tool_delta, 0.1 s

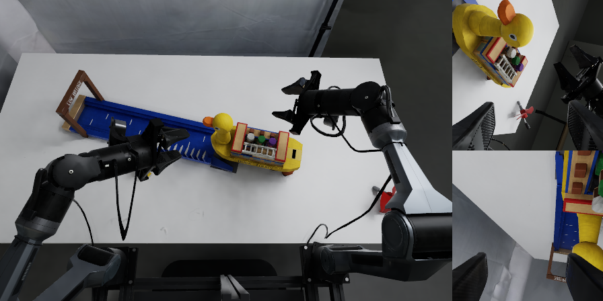R 162 607 387, -60 68 41, -37 22 -90, 63. L -93 549 240, 74 50 46, 34 -86 38, 59. Camera 851, 2 92 38, 100 -2 0

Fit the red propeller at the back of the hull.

R528479476510507497499 L500500500500500500501
